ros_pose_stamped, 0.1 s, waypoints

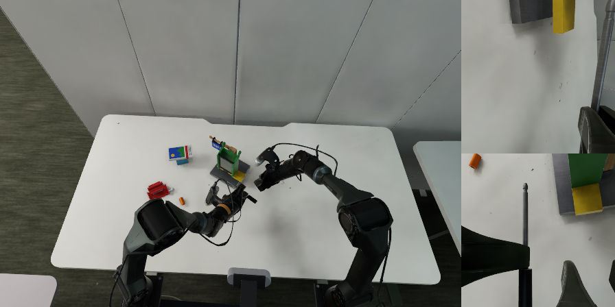R 372 -65 141, 11 52 -84, 78 -58 -26, 31. L 321 -6 109, 69 -51 -52, 42 -31 85, 5. Camera -80 48 1042, 53 0 -85, 4 -100 3
right_pose: {position: {x: 0.3719, y: -0.0646, z: 0.1406}, orientation: {x: -0.872, y: -0.402, z: -0.166, w: 0.224}}
right_gripper: {position: 0.0307}
left_pose: {position: {x: 0.3207, y: -0.0064, z: 0.1092}, orientation: {x: 0.779, y: 0.392, z: 0.220, w: 0.437}}
left_gripper: {position: 0.0053}

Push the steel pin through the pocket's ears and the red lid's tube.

right_pose: {position: {x: 0.3502, y: -0.0366, z: 0.1502}, orientation: {x: -0.840, y: -0.440, z: -0.146, w: 0.281}}
right_gripper: {position: 0.0298}
left_pose: {position: {x: 0.3245, y: 0.0124, z: 0.1121}, orientation: {x: 0.736, y: 0.448, z: 0.218, w: 0.458}}
left_gripper: {position: 0.0000}
